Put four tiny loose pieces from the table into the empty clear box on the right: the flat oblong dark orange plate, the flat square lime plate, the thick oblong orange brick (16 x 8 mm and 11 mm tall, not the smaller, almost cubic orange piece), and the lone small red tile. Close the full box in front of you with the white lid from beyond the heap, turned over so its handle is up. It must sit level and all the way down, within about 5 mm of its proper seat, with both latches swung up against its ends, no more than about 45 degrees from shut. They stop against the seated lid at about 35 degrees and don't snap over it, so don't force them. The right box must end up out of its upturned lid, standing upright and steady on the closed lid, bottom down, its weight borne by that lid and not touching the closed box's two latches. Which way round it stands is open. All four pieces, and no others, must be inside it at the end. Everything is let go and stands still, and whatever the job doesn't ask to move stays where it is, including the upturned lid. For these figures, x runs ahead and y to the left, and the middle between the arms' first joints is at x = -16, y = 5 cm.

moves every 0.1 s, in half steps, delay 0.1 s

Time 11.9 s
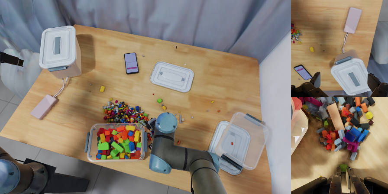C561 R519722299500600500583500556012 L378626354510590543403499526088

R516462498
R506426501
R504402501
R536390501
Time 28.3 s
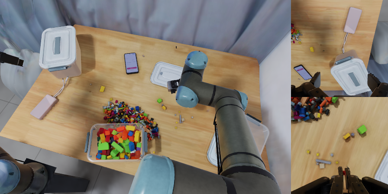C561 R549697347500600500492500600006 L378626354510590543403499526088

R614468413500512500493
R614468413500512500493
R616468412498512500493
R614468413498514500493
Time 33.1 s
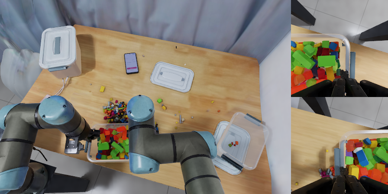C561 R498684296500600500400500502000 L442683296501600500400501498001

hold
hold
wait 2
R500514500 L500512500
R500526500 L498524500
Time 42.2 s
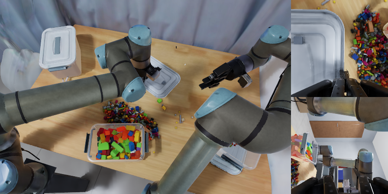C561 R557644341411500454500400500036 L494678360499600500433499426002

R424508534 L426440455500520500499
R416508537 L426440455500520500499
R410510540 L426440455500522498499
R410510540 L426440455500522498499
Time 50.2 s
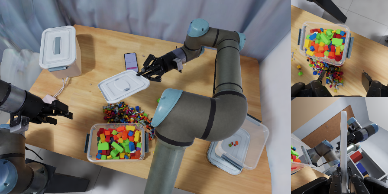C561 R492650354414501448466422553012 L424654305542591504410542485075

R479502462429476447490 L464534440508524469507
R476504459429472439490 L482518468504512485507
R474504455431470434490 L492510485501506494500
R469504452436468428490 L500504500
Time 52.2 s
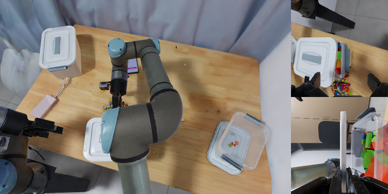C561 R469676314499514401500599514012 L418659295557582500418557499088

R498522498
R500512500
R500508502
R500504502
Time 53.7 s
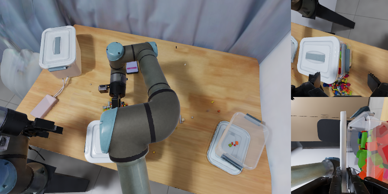C561 R468680313501514401500599514012 L418659295557582500418557499088

R500522500
R500516502
R500516502
R501512504498500502490
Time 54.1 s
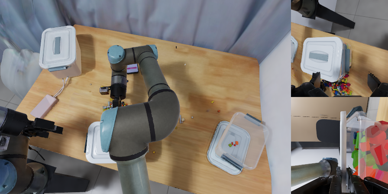C561 R468684313501514401500599514012 L418659295557582500418557499088

R501508508
R501504506
R501502504
hold
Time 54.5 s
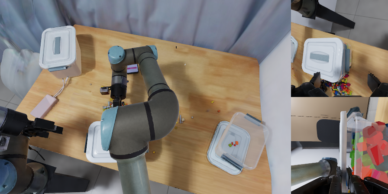C561 R468686314501513401499599513012 L418659295557582500418557499088

hold
R500498500500500500514
R500496500500500500506
R501496508500500500506
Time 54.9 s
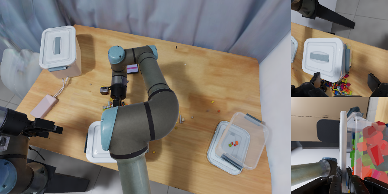C561 R468686314501513401499599513012 L418659295557582500418557499088

R500498514
R500500518
R500502518
R501500520
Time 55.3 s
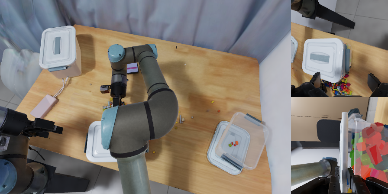C561 R468685316501513401499599513018 L418659295557582500418557499088

R501502520
R502500528
R500500534
R501498526
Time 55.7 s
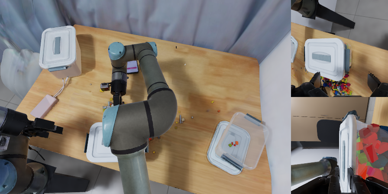C561 R468685321501513401499599513018 L418660295557582500418557499088

R501500510
hold
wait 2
R502476500500502500500
R504450497502504498500
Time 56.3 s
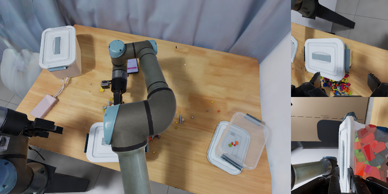C561 R468685323501513401499599513018 L418660295557582500418557499088

R519440487509522491508
R531448476516538484508
R550472463525558475519
R555488457528566470511
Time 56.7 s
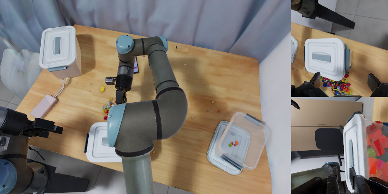C561 R472677320487520403508598519026 L418660295557582500418557499088

R563500454532572468521
R563500456532572468512
R565502455532572468522 L512518500
R565502455532574468512 L524536501
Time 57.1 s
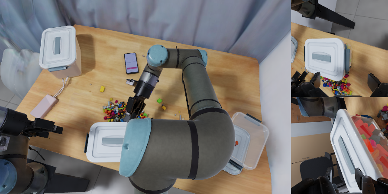C561 R483676312454543423537589527047 L418660295557582500418557499088

R565502457532574470521 L538554501
R565500457532572468514 L540558501
R567500459532572468521 L542560501
R569500457532572468512 L541558503
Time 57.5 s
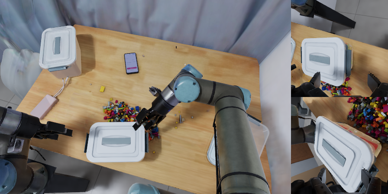C561 R495677304438567460565573520069 L424669295557582500418557499088

R552512465529562474517 L541558503
R532524470523552479507 L541560503
R502536484513530488507 L536554501
R485540492507516493500 L532548500
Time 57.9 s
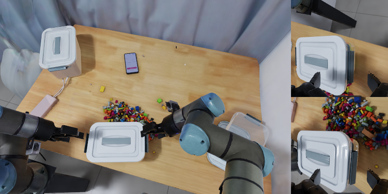C561 R504680298441581495581559504086 L432679296557582500418557499088

R482526500 L520526499
R490512499 L510512499
hold
hold
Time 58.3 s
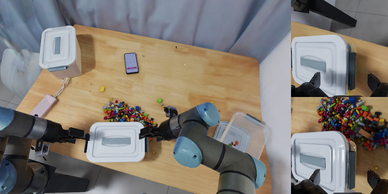C561 R502684297443582499582557502087 L435684296557582500418557499088

hold
R488514500 L510514501
R478530499 L520528501
R469544498 L529544502
R470544500 L530544500
R472536500 L528538500
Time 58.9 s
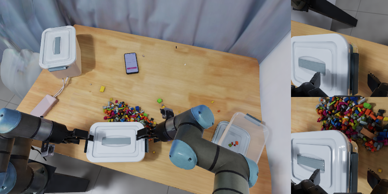C561 R498689297443582499582557502087 L439689296557582500418557499088

R474528499 L526530501
R480508499 L518510502
R484494498 L512494500
R490482499 L508480499
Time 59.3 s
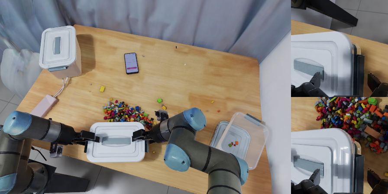C561 R494693297443582499582557502087 L443694296557582500418557499088

R492480501 L510478499
R492482501 L510480501
R492484499 L510480501
R494490499 L506488501
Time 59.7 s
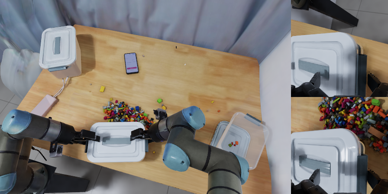C561 R493690297443582499582557502087 L444690296557582500418557499088

R498494500 L504494499
L502496500
L502496500
L502496500
L502496500
L502496500
L502496500
L502496500
L502496500
R514490500 L488486500
R528480500 L474476499
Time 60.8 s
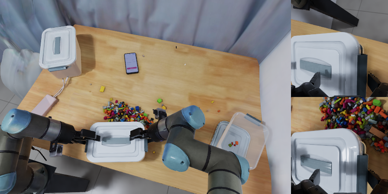C561 R492689297443582499582557502087 L444689296557582500418557499088

R549450502500502498500 L456442500
R557426503 L447418499
R590432510496512486493 L427400499501498506500
R619456515493522477493 L411406498500498512500
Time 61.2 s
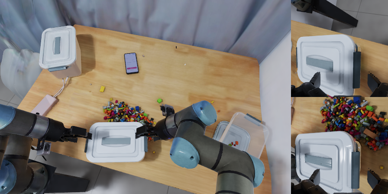C561 R499681297443582499582557501087 L438681296557582500418557499088

R644486520489532465485 L397412499500500516500
R650492521489532463491 L393416498500500518500
R652498522487532463484 L391418498500500518500
R652498522487532465492 L391416498500500518500
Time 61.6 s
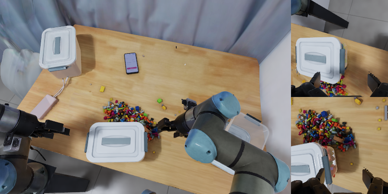C561 R521676300459591502590541485072 L421665295549587500413549499088

R652500521490530467486 L409430500500500516500
R652500521492530467493 L429444497500500512500
R652500521492528469487 L464472499499500506500
R652500521490526471493 L484488500
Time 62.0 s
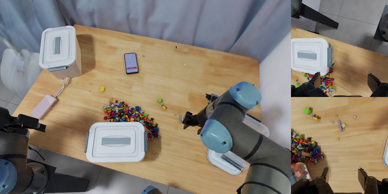C561 R552675305481598502591518463058 L403651295540592501408540498088

R652502521490524473487
R652504521491524475493
R646506519493522475488
R641508518493520477494
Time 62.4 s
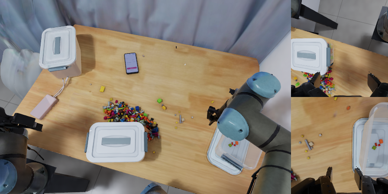C561 R578675309498600498586501449044 L402650295539592500408539498088

R596524512496514484494
R557538507497510492500
R516532500
R508516497
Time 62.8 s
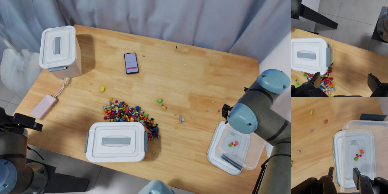C561 R594680311506600495582492443039 L402650295539592500408539498088

R501502496
R502502498
R504502497
R504502497
R504502497
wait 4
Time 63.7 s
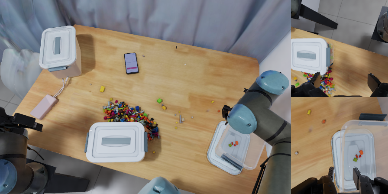C561 R595681311507600495581492442039 L402650295539592500408539498088

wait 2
R500518498
R502538498
R504550497500502500500
R504546497
R504540497500502500494
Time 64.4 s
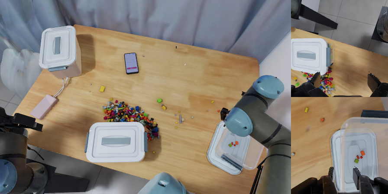C561 R595686311507600495581492442039 L402650295539592500408539498088

R502538498500500500494
R502538500500500500491
R502538498
R502524498500500500494
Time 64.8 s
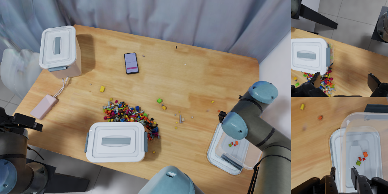C561 R596694310507600495581492442031 L402650295539592500408539498088

R502508498
R500498500
hold
hold
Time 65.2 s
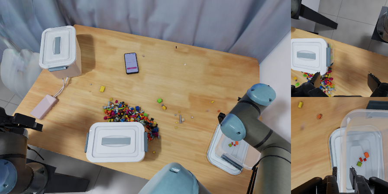C561 R596696310507600495581492442026 L402650295539592500408539498088

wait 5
R500500502500500500473
R500500502500500500473
R500500500500500500475
R498502500500500500488
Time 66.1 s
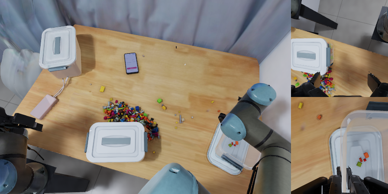C561 R596696310507600495581492442012 L402650295539592500408539498088

R500502500500500500488
R500502500500500500488
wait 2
R500476500
R498450500
R500416500
R500402500
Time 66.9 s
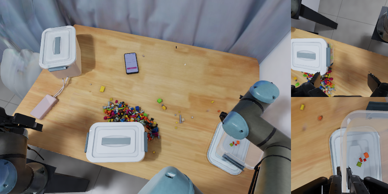C561 R596691310507600495581492442012 L402650295539592500408539498088

R492394501500502500490
R484394500500504500490
R454406502500510500490
R432416503500514498490
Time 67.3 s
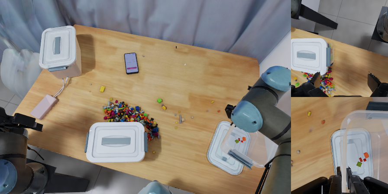C561 R594673310506600495580492440012 L402650295539592500408539498088

R398444505500522498490
R384462505500526500490
R370482507500530500490
R366488505500528500490
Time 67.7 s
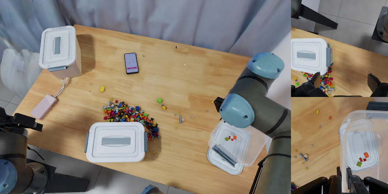C561 R576663311506600494571491430012 L402650295539592500408539498088

R366492505500528500490
R367492503500528500490
R368492505500530502490
R366490505500530500490
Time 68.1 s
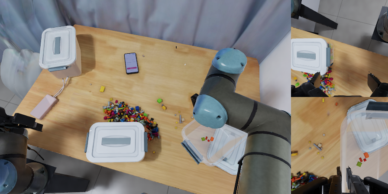C561 R556661312505600493559491420012 L402650295539592500408539498088

R368490505500528500490
R366490505500528500490
R368492505500528500490
R366490505500530500490
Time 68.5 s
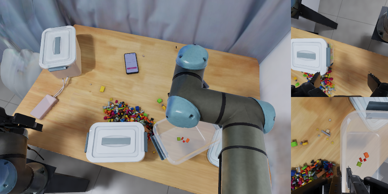C561 R532660313504600492543491410012 L402650295539592500408539498088

R366490505500530500490
R366490505500530502490
R368492505500528502490
R368492505500528500490
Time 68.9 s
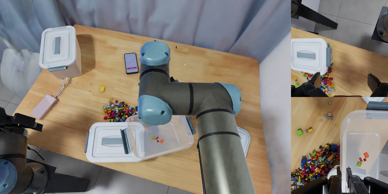C561 R505658314502600491524491403012 L402650295539592500408539498088

R368494505500528500490
R368494505500528500490
R388506505500520500490
R404514504500514500490
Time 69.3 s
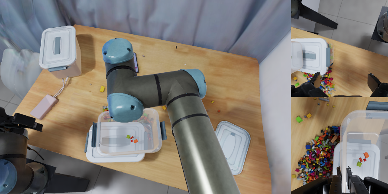C561 R484657315501600491508491401012 L402650295539592500408539498088

R430524503500506500490
R442524502
R470516502
R486506500
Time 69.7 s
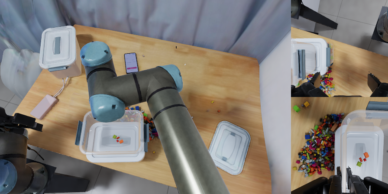C561 R469660315501600491502491400012 L402650295539592500408539498088

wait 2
R498508500
R498518500
R500522500
R500518498
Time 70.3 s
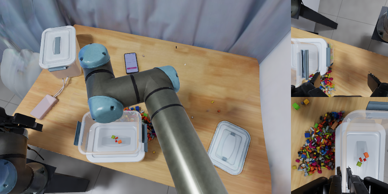C561 R468662316500600491502491400012 L402650295539592500408539498088

R500514500
R500512500
R500508500
R500504498
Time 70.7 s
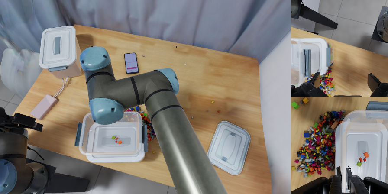C561 R468664315500600491502491400012 L402650295539592500408539498088

hold
hold
R500502500500500500522
R500500500500500500522
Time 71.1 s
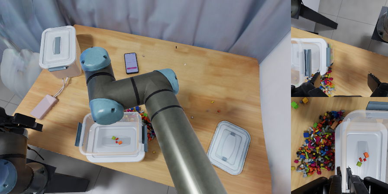C561 R468665315500600491502491400012 L402650295539592500408539498088

R501470504500500500525
R501442506500500500516
R507412509500500500507
R515408510
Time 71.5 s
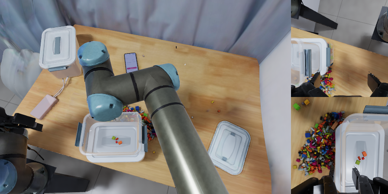C561 R468660316500600491502491400036 L402650295539592500408539498088

R552416515
R583432517
R613450519
R615456519
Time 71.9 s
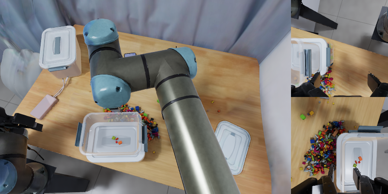C561 R478645318500600491502491400039 L402650295539592500408539498088

R601468517
R580474514
R543486506
R519492504
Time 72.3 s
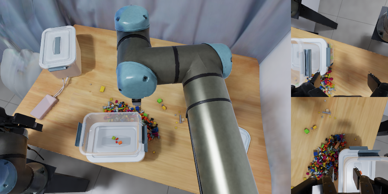C561 R494639321500600491502491400039 L402650295539592500408539498088

hold
hold
hold
hold
